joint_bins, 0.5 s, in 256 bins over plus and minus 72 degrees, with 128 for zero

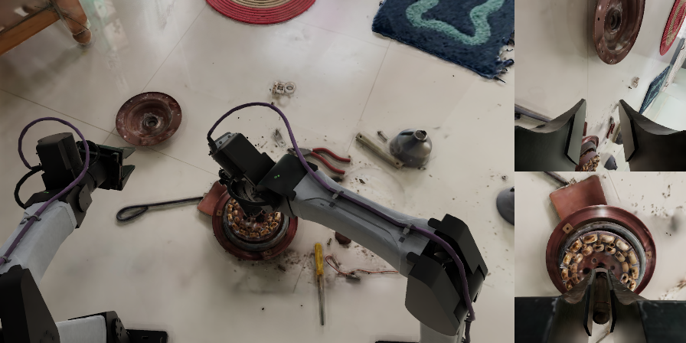R joints 54 112 95 -42 7 10, 288 56 113, 40 33 -85, 66 -75 2, 13. L joints 14 80 42 -2 12 -71, 380 331 112, 78 -3 -63, 62 -17 77, 41. Camera -30 12 850, 46 3 -88, 4 -100 -1

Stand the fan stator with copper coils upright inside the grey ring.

128 128 128 128 128 128 0 124 154 128 157 122 115 118
